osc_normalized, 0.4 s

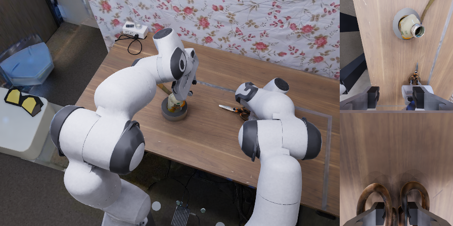R 640 -146 29, 0 21 -98, -100 0 0, 28. L 499 137 312, 1 -42 -91, 100 1 0, 46. Camera -143 2 1225, 47 17 -86, 33 -94 0

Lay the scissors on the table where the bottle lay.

[0.000, 0.001, -0.069, 0.000, 0.000, 0.000, 0.38, 0.000, 0.000, 0.000, 0.000, 0.000, 0.000, -0.16]
